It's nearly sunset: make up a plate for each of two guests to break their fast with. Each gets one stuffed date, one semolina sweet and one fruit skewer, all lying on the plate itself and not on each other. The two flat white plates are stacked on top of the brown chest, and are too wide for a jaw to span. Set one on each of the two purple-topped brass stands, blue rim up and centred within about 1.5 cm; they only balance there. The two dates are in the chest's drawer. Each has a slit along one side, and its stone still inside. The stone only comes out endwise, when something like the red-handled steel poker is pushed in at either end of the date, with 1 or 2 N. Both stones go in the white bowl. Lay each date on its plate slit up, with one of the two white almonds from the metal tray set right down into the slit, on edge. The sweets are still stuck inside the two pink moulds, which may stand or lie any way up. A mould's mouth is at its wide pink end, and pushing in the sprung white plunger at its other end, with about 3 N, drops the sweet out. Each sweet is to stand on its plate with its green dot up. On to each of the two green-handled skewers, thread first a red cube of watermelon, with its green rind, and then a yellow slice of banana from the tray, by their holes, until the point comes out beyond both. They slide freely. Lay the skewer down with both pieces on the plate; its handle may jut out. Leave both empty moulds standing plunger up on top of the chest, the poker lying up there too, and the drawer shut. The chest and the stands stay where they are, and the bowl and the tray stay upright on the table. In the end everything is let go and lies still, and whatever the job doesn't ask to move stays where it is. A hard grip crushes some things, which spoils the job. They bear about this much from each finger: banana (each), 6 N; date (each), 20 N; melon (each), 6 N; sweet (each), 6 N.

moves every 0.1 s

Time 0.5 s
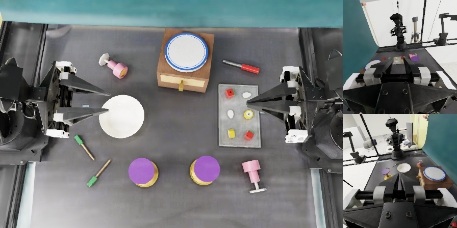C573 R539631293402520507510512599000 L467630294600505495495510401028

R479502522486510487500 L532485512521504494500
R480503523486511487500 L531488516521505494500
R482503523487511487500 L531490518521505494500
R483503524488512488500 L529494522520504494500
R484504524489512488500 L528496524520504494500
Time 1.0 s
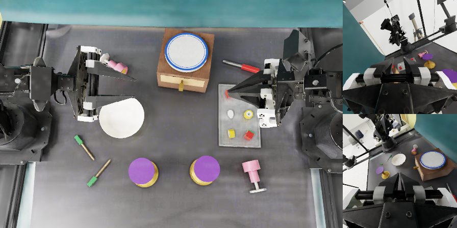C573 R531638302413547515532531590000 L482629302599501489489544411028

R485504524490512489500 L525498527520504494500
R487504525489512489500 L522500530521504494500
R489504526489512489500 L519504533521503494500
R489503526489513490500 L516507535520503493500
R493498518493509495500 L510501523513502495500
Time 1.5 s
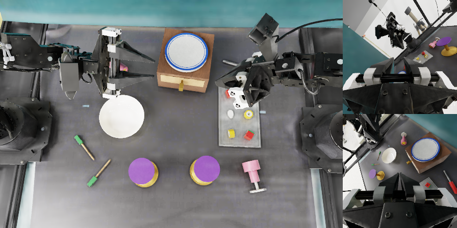C573 R526644311427566519553537576000 L491634316599499484489570429028

R494498516494509495500 L507503523512502495500
R494499519493511493500 L507506526515503495500
R495498518495509495500 L505504525512502495500
R496498519495509495500 L502506527513502495500
R496500520493510494500 L501510528515503495500
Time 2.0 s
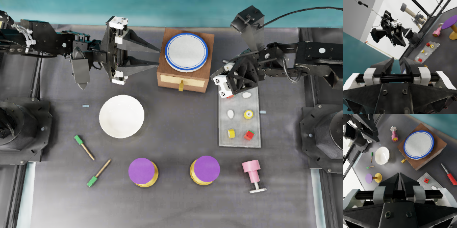C573 R525648316439577519567538563000 L493641326598499479489583446028

R496498518494510495500 L500509526513502495500
R497499519494510495500 L497511527512501495500
R497499518494510494500 L495513527514502495500
R498498518495510495500 L495512526513502496500
R499499519495510495500 L492514527513502496500
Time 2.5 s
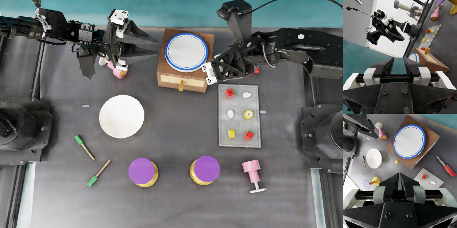C573 R524653322452586518580535548000 L492650337597499475492593464028

R499498519495511495500 L490516527514502495500
R500498519495511495500 L489516526514502495500
R500497519495511495500 L487517526513502495500
R500497518495511495500 L485519524513502496500
R501498518495511494500 L484520525513502496500
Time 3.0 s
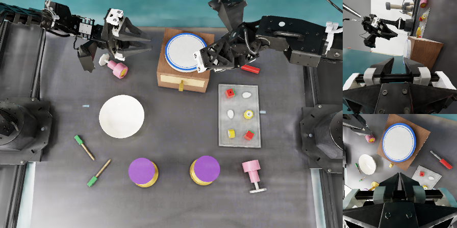C573 R524658328465593515590529531000 L486662348596500472496599485028

R502500521494513493500 L493522522515502495500
R503501522494514492500 L502523518515502495500
R502497518496510495500 L505514510510501496500
R504497518496511495500 L511501502504501498500
R504499520495514493500 L517493497
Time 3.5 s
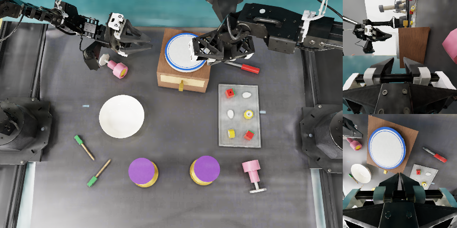C573 R526662333481598509598518512000 L486672354595501470499600500028

R504496517497511496500 L515490496
R504495516497510496500 L511491495
R504495516497510495500 L505490499
R504496516497510495500 L503491501
R504493513499507498500 L503490500
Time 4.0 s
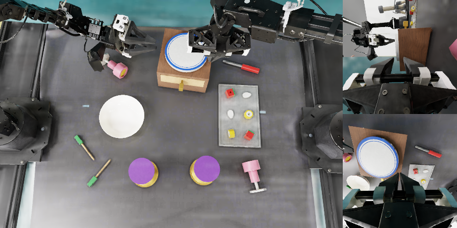C573 R528666338493600503600507497000 L489672352595501469499600500028

R504492512499506498500 L503490500
R503491511499507498500 L502491500
R504493512499507498500 L502491500
R504493512499507498500 L501493499
R504492513499508498500 L501495500
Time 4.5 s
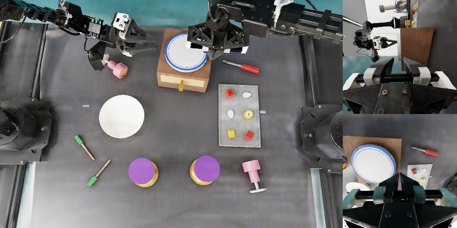C573 R529668340499600499599500488000 L490670353595500470500600500028

R503491511500506499500 L501497500
R502489509501504501500
R501488507502502502500
R500488506502502502500
R500488506502501502500
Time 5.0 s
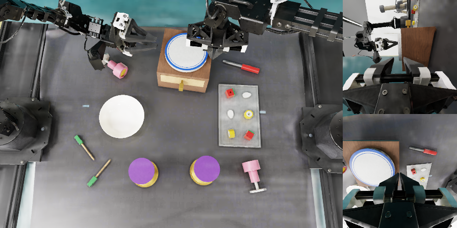C573 R530669342501600498599498485000 L490670353595500469500600500028

R500488506502501502500
R501489504
R501491503
R500492502
R500495501
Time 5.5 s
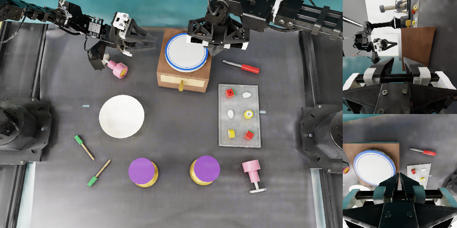C573 R530666343500600499599499484000 L490669353595500469500600500028

R500497501
hold
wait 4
R501504501
R500507501
R501509501
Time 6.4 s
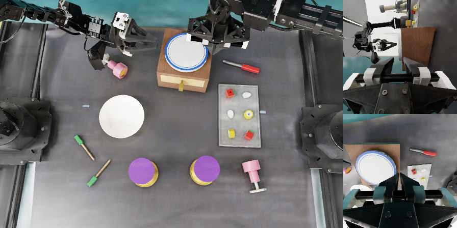C573 R529666343499600500599501484000 L490669353595500469500600500028

R502511500
R503513500499501498500
R504515500
R504515499
R504514498
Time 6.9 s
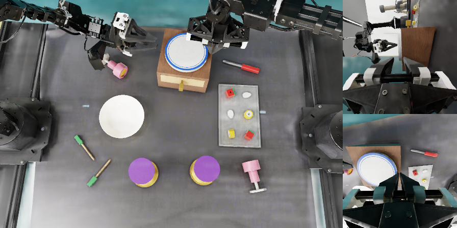C573 R529667344498600501599502483000 L490669353595500469500600500028

R504512498
R504512498498500497500
R504513497498500497500
R504512498
R503509498
R502505499
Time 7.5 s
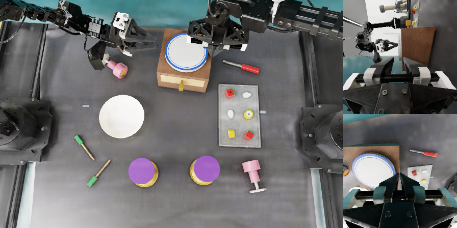C573 R530669344500600500599500483000 L490669353595500469500600500028

R501503499
hold
hold
hold
R500499500500500500540
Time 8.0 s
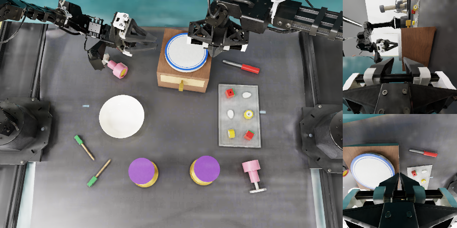C573 R530670344500600499599499483005 L490669353595500469500600500028

R500500500500500500540
R499499500500500501540
R500500500500500500530
R500499500500500500517
R500499500500500500506
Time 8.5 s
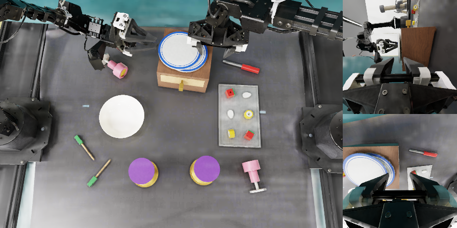C573 R530670344500600499599499483060 L490669353595500469500600500028

hold
hold
hold
R497501501
R494503501
R494503501
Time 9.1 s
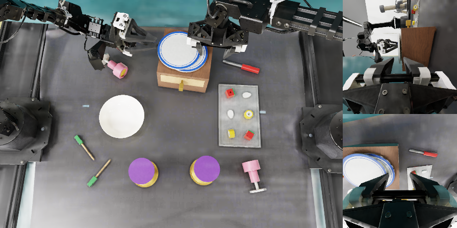C573 R530671344501600499598499483060 L490669353595500469500600500028

R491500501
R489500501
R488500501
R488500500
R489500499
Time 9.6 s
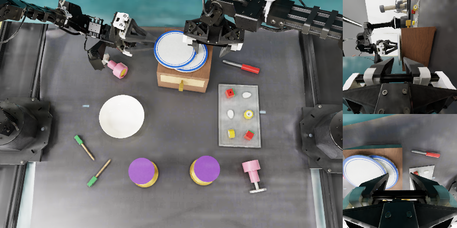C573 R528671345501600499598499482060 L490669353595500469500600500028

R491500499
R493500497
R494500497
R495500497
R494500497
R494500497
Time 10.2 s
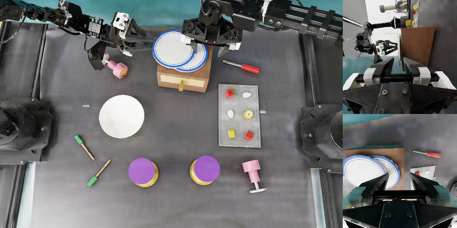C573 R526671345501600499598499482060 L490669353595500469500600500028

R496500497
R497500497
R499500499
hold
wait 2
R502489499 L493501502
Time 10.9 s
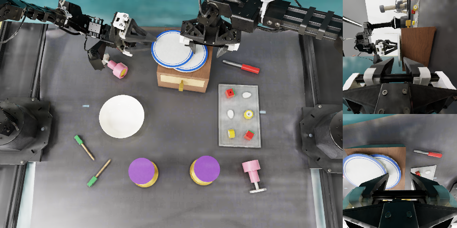C573 R526671345501600499598499482060 L490669353595500469500600500028

R505479499 L488499504
R509466499 L484499505
R513456500 L482500507
R512458501 L486500505
R521471496501501501500 L486499504
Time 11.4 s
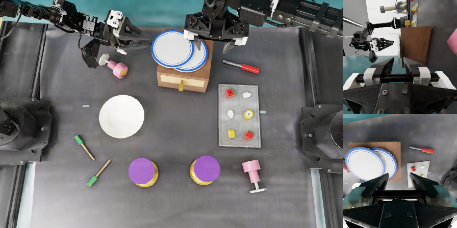C573 R529660342502600498599498483060 L485670354595500469500600500028

R528483491500501499500 L486499502
R531490488 L486499502499498499500
R523494494499501498500 L490499502
R520495495 L494499501
R520497495499501498500 L496499500
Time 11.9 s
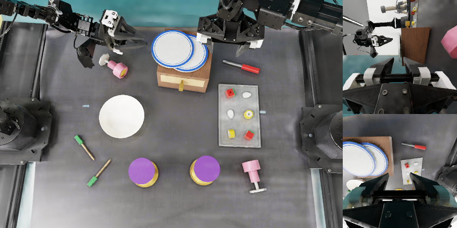C573 R536658337504600497599496483060 L482669355595499470500600499028

R520497495 L496499501
R518497496 L496499501
R516498497 L497500501
R515497499500501499500
R514498499
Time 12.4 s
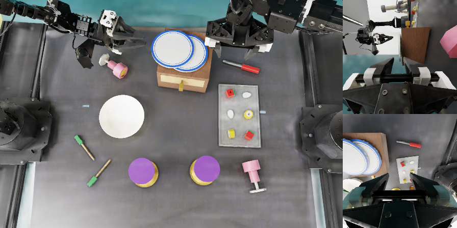C573 R541658335505600496598494484060 L481669355596499470501600499028

R514497498
R514498499500501499500
R510497501
R508499502
R507499503
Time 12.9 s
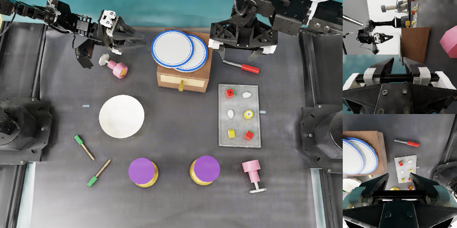C573 R543657333506600496598494484060 L481669355596499470501600499028

R507498503
R507498503
R507498503
R506499503
R504500503
R502500502
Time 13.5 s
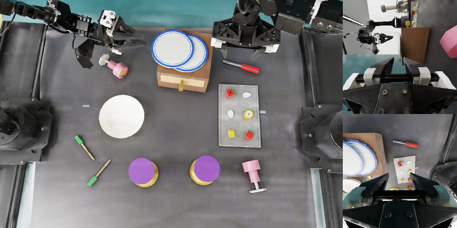C573 R545657334506600496598493483060 L481669355596499470501600499028

hold
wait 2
L508499499
L515500497500501501500
L519499495
L520499493
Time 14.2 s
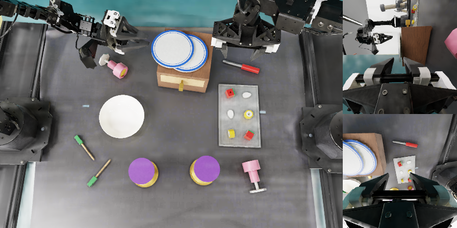C573 R545657334506600496598493483060 L484669354596500471500600500028

L513500495
L511501497
L511501497
L512502496
L513502496
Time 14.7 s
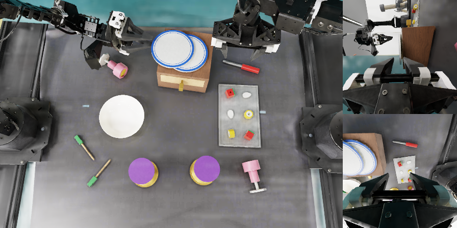C573 R545657334506600496598493483060 L488669353596500471501600500028

L513502495
L511503496
L508504497
L506504498
L505504499
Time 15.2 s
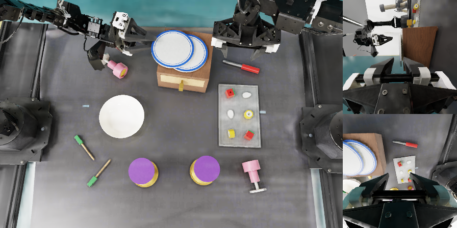C573 R545657334506600496598493483060 L490668353596499471501600501028

L505503499
L504504498
L503502498
L502501499
hold
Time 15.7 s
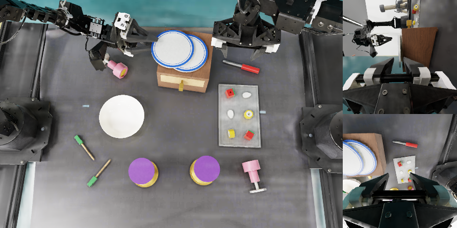C573 R545657334506600496598493483060 L491669352595500470500600499028

hold
hold
L500500499500500500472
L500500500500500500472
L500500500500500500486
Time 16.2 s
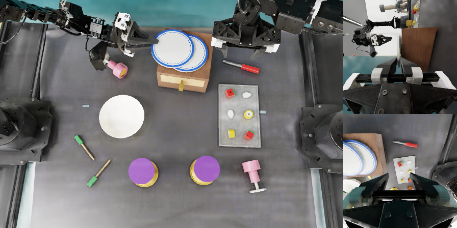C573 R545657334506600496598493483060 L491669352595500470500600499006

L500500500500500500494
L500500500500500500494
L500500500500500500494
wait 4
R493501505501493501488 L491494503
R484501510502485502488 L482488504
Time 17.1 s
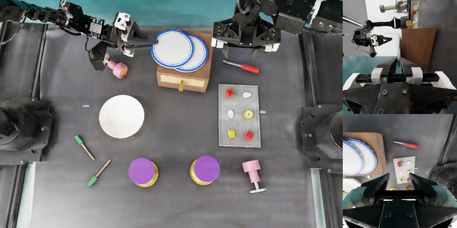C573 R544657335506600497599494488053 L490669352595500469499600499006

R479501513503483503493 L481484491
R477501513503483503500 L482480477500501499494
R480501510502486503500 L488481470
R480501509502487503500 L493484464501503498494
R479501509503486503500 L496486460502503498494
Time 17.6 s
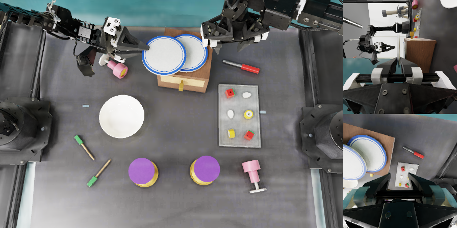C573 R538658340503600501599497512049 L485664343594500467499600498006

R478500508503486503500 L497489459501503499494
R478500507503486503500 L497489458
R477500506503485503500 L496490459501502499494
R478501507502486504500 L495490460
R477501507502486504500 L494491460501502499494
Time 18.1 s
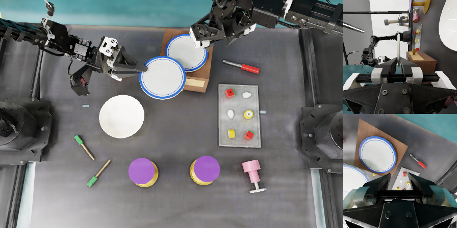C573 R531659344499600504594500533049 L484661325593500463500600499006

R477500507503486504500 L493491459501502499494
R478500506503487504500 L493492461500502499494
R477499504503486504500 L493493460500502499494
R476500504502485504500 L491496459500502500494
R476500504502485504500 L491496460500503500494
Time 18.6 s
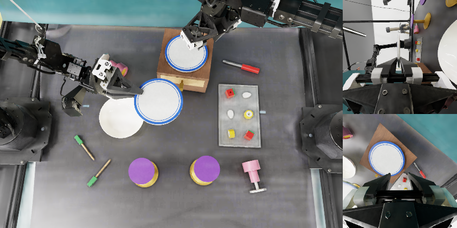C573 R524660347494600506585502553049 L481658307591499459500600499006

R476500503503486504500 L490497460
R476500502503486504500 L490497460500502500494
R476499502503486504500 L490498461500502500494
R476499502502486504500 L489501461500503500494
R476499502502485504500 L487505461
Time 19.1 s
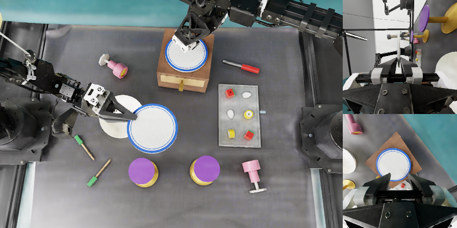C573 R516662349490599508572502570049 L478657290590499456500600499006

R477499502502486504500 L488505463500502500494
R476499500502486505500 L487511463500503500494
R476500500503485505500 L487516465500503500494
R476499499503486505500 L487520467499503501494
R476499499502486505500 L489527473
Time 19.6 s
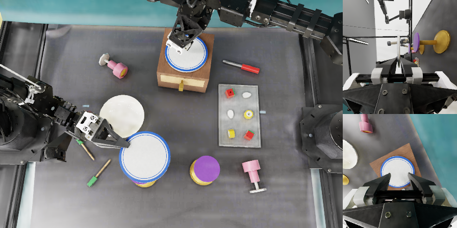C573 R509663350484598508554502584049 L473662274587498451501600499006

R477499499502486505500 L489531480
R478498499502487504500 L490530485500500502494
R482497498501491504500 L492522490
R480498496501489504500 L493518494
R480498497502487504500 L494516499
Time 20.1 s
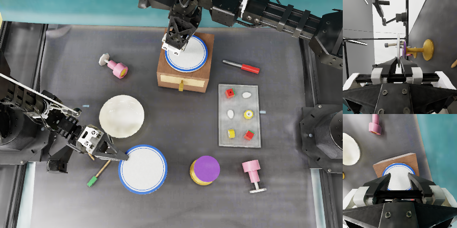C573 R503665351480598506538502592049 L472671269587499451500600499006

R479498496502487505500 L495514500
R483497496501492504500 L495509500
R485496497501493504500 L496504499
R485497497501493504500 L497502500
R484496497502492504500 L497502499
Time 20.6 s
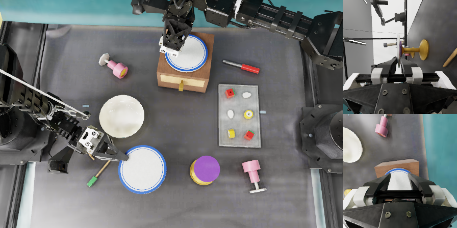C573 R499666351477597505526501597049 L471674269587500451500600499006

R484497495502491504500 L497502500
R484496495501491504500 L497501500
R486496496501494504500 L497501499
R489495496500497503500 L498501500
R491494497500498503500 L498501500
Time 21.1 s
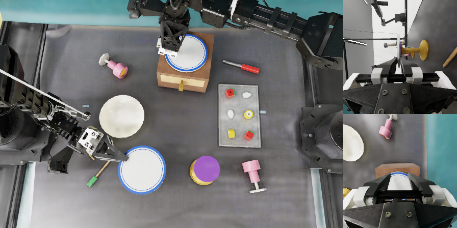C573 R497667351476597504518500598049 L471674269587499451500600499006

R492494496500499503500 L498501501
R493494496
R493494496
R494494497
R496495498
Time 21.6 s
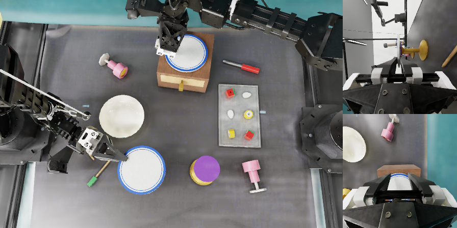C573 R495666350474596504517500599049 L470674269587500451500600499006

R498497499
R499498500
hold
hold
L500499500500500500520
L501499500500500500520
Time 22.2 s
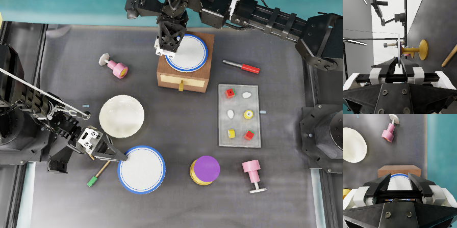C573 R495666350473596504517500599049 L470674269587500451500600499017

L500500499501500500515
hold
hold
hold
hold
